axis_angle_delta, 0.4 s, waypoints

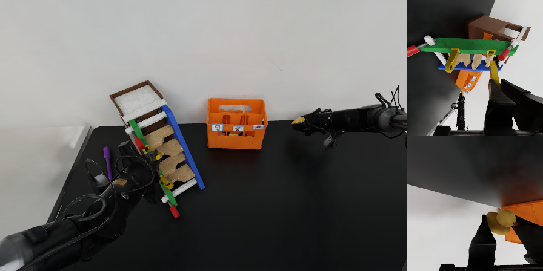R 566 -288 58, 57 52 -63, -66 75 1, 47. L 316 171 218, 88 -15 -45, 47 32 82, 13. Camera 27 36 628, 65 3 -76, -1 -100 -4

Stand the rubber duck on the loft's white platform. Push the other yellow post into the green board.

right position: 0.1 -0.1 0.1; rotation: 0.82 0.55 -0.15 0.5; gripper: 4.2
left position: 0.0 0.0 -0.3; rotation: 0.92 0.37 -0.10 0.5; gripper: 0.9
